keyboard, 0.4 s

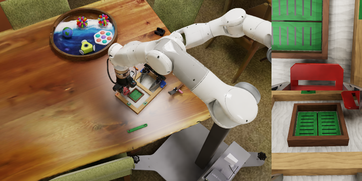R 51 1187 744, -58 53 -62, -73 0 68, 63. L -64 1170 701, 5 100 -4, -67 0 -74, 42. Camera 1204, 0 86 51, 100 0 0

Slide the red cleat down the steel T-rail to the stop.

L> d5 w4 x42
